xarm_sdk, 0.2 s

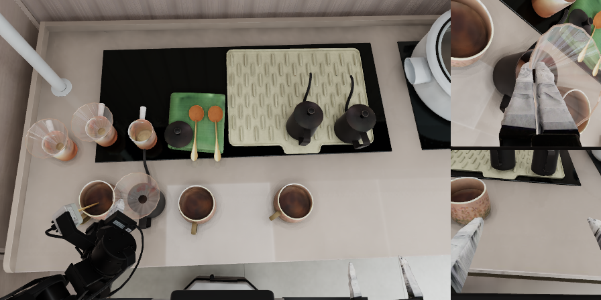R 130 -322 136, 98 7 -17, 7 -100 4, 101. L 251 217 140, 78 4 -62, 43 -75 50, 5. Camera 154 -1 853, 30 -1 -95, 0 -100 1
right.set_servo_cartesian([129.8, -321.7, 135.7, 168.3, -79.7, 15.8])
right.set_gripper_position(850)
left.set_servo_cartesian([251.0, 217.0, 140.3, 141.1, -37.2, 56.1])
left.set_gripper_position(39)

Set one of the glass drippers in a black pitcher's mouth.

right.set_servo_cartesian([129.8, -321.7, 135.6, 168.3, -79.7, 15.7])
left.set_servo_cartesian([251.0, 216.9, 137.6, 141.6, -37.3, 55.8])
left.set_gripper_position(0)
